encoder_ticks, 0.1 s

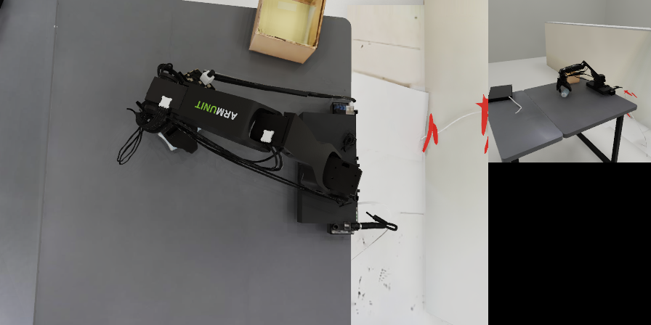R joints 18 45 -32 78 62, 172 -52 29, 1 1 -100, -69 73 0, 45. Camera 140 31 416, -14 -11 -98, -99 -3 15
2258,2557,1685,2932,2752,45

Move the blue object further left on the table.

2257,2569,1728,2885,2752,40
